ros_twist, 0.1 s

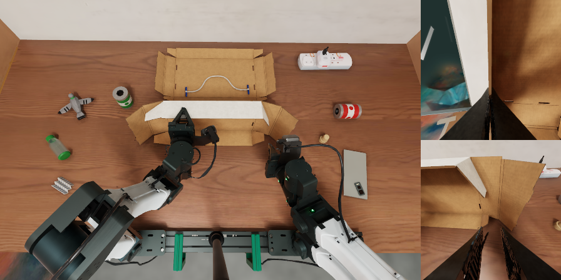R 277 -177 111, 87 11 -48, 12 -99 -1, 30. L 363 100 172, 99 0 -12, -12 0 -99, 3. Camera 65 30 790, 32 -1 -95, 0 -100 1

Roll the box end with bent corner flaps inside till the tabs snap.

right_twist: {linear: {x: 0.000, y: 0.000, z: 0.000}, angular: {x: 0.02, y: -0.02, z: 0.02}}
right_gripper: {position: 0.030}
left_twist: {linear: {x: -0.006, y: -0.002, z: 0.011}, angular: {x: -0.04, y: -0.03, z: 0.01}}
left_gripper: {position: 0.000}
